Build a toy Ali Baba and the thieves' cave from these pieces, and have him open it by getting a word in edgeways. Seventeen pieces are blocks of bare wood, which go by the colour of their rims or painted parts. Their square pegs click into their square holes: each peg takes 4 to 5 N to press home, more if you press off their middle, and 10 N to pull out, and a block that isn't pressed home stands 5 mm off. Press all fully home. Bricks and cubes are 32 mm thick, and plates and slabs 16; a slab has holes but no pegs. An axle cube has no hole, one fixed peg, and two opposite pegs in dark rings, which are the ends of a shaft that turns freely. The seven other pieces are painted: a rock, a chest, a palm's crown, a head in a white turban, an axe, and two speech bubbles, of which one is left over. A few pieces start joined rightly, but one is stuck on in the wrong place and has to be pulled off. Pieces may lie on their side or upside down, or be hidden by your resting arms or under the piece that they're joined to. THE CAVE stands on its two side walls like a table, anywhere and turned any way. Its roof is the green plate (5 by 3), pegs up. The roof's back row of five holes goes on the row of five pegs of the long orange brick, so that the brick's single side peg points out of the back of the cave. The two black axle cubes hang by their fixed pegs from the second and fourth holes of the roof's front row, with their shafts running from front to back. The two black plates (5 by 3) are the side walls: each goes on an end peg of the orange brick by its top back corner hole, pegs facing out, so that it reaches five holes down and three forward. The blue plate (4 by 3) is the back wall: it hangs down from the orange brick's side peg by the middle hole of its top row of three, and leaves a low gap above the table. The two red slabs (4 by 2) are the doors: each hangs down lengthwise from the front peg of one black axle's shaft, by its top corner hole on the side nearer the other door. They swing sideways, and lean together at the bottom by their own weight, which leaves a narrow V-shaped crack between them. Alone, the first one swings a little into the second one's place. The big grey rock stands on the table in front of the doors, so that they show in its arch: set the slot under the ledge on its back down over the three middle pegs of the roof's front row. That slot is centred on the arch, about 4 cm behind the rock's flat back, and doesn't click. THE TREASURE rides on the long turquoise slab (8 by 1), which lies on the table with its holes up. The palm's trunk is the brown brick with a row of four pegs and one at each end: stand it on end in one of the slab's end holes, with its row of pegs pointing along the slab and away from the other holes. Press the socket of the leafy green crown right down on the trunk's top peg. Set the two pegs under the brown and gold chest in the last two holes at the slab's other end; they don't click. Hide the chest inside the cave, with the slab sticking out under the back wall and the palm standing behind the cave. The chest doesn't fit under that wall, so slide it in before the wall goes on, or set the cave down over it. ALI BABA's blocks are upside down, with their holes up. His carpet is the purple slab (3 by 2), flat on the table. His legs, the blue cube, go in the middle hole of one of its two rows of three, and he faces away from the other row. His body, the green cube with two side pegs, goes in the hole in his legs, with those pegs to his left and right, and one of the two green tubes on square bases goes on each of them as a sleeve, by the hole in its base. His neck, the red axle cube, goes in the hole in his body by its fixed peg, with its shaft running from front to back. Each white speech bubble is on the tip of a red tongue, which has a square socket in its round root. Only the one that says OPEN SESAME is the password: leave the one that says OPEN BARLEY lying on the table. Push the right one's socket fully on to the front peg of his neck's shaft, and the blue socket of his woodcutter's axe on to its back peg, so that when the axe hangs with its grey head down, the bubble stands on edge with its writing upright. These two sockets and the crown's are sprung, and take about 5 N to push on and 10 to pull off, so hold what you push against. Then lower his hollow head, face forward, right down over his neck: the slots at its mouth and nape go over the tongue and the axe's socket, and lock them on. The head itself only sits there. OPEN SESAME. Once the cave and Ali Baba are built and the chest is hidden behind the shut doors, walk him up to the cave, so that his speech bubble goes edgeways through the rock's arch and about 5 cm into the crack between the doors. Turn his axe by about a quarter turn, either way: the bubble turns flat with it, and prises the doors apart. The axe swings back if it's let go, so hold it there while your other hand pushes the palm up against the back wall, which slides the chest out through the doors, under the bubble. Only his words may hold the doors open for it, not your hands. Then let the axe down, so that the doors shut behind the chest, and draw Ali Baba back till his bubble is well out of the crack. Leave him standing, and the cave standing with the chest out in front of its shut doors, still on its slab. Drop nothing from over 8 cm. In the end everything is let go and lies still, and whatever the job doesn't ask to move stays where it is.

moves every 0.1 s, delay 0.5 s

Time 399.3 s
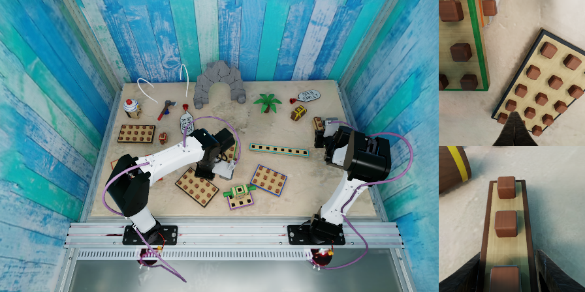C560 R608733401498550587600499503034 L482715342493600507479505402000

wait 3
R500489500
R500478500
R500467500
R500456501501500501490
R499462501498502506490
R497474498494504512490
R494484495489506518490
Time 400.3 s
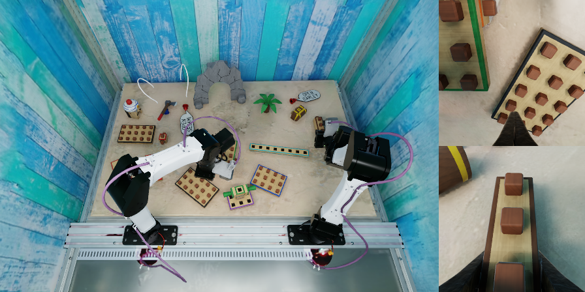C560 R608733401498550586600499503032 L482715342493600507479505402000

R491488492486507522490
R489486491485508524490
R488484490486508525490
R486485487485509525490
R484487485484509526490
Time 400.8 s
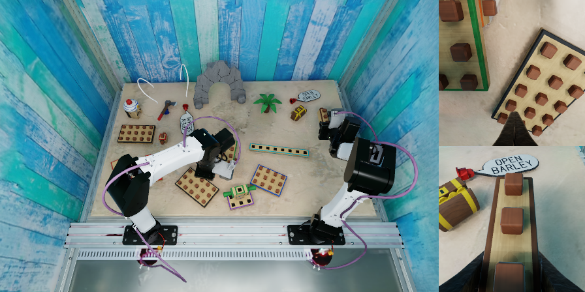C560 R609720403498550587600504500032 L482715342493600507479505402000

R482487483484509526490
R481487483484509526490
R481487481483510526490
R480487480483510526490
R480487479483511525490
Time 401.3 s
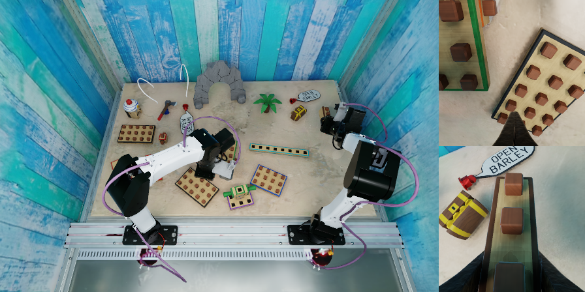C560 R607714402494563577594530483032 L482715342493600507479505402000

R479489477483511525490
R479489476482512524490
R479489476482512524490
R479490476481512523490
R478492475480512523490
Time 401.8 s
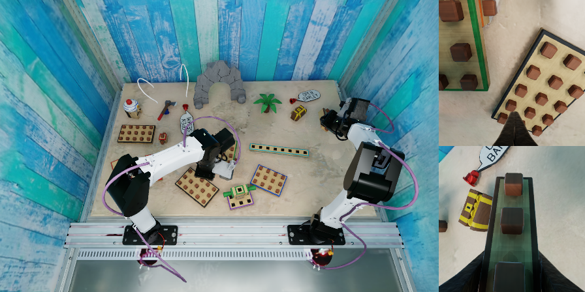C560 R605711400487572568581547465032 L482715342493600507479505402000

R478496474479513523490
R478499473478514523490
R478503471476514522490
R478505471475514522490
R478506471475514522490
